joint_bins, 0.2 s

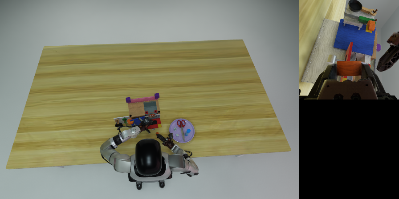R joints 7 -36 36 12 94 10 46, 222 -68 105, 68 74 1, -18 15 97, 36. L joints -37 44 -49 -26 -61 35 16, 297 -26 200, 59 -69 -42, 76 65 0, 0. Camera -110 -7 1299, 46 -1 -89, -4 -100 -1

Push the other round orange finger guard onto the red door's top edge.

143 140 100 118 144 151 103 0 128 128 128 128 128 128 128 0
